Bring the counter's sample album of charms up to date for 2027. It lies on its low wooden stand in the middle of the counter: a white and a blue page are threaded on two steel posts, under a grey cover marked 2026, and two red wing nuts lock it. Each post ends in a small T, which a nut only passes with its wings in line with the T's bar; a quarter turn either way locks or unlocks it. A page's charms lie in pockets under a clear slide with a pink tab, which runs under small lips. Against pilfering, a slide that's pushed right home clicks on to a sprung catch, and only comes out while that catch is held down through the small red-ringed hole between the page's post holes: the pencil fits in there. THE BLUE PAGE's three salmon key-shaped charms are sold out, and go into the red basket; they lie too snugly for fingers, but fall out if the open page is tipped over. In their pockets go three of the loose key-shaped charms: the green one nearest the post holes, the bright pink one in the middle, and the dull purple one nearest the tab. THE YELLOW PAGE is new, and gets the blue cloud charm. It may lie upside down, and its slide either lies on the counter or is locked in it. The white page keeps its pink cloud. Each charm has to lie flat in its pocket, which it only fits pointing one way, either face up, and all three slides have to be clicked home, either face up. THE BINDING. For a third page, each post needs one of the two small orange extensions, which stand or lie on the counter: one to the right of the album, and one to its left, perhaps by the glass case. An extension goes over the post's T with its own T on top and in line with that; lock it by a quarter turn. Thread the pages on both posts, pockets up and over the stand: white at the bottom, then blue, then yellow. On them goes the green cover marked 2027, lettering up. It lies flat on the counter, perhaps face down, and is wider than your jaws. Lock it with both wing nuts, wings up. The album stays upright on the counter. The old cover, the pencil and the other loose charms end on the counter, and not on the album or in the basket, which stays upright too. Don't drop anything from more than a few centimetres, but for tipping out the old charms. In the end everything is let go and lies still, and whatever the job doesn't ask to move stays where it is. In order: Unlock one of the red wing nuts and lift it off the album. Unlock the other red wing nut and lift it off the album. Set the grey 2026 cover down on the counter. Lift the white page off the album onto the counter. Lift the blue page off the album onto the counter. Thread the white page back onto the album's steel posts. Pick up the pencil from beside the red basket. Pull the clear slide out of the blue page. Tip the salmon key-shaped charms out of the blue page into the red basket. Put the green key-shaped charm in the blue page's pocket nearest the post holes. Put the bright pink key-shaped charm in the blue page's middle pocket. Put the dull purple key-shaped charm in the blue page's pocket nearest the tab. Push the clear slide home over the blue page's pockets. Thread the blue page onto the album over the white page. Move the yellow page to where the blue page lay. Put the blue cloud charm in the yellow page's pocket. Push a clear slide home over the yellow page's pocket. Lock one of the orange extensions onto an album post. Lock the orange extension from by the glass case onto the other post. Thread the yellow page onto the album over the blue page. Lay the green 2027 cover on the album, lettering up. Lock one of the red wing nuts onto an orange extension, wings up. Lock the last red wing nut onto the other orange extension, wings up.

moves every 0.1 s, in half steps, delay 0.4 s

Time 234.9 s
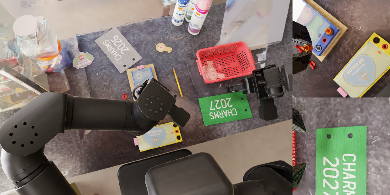C575 R601728320496598521402500483063e654645252 L502713298484598511442499418016e443617262

L508516494
L506518493
L504518493
L501510496
L499504496
hold
